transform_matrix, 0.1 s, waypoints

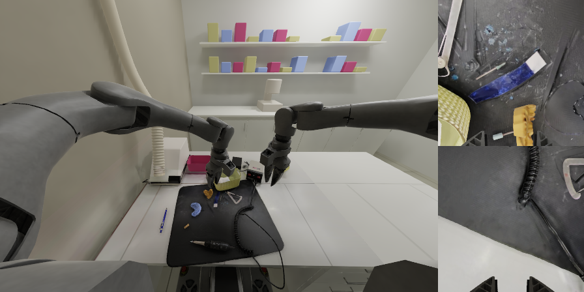R 325 -228 179, 0 0 -100, 85 53 0, 23. L 370 60 114, 6 14 -99, -74 67 5, 37. Base. Camera -118 26 646, 86 0 -50, 0 -100 0
right matrix: -0.529 0.848 -0.003 0.325 0.848 0.529 -0.003 -0.228 -0.001 -0.004 -1.000 0.179; gripper: 0.023
left matrix: -0.668 -0.741 0.065 0.370 -0.729 0.670 0.143 0.060 -0.149 0.048 -0.988 0.114; gripper: 0.037
base: 0.000 0.000 0.000

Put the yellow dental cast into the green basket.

right matrix: -0.530 0.848 -0.010 0.326 0.848 0.530 -0.001 -0.228 0.004 -0.009 -1.000 0.180
left matrix: -0.654 -0.755 0.037 0.360 -0.744 0.651 0.148 0.064 -0.136 0.070 -0.988 0.106; gripper: 0.038
base: -0.001 0.000 0.001
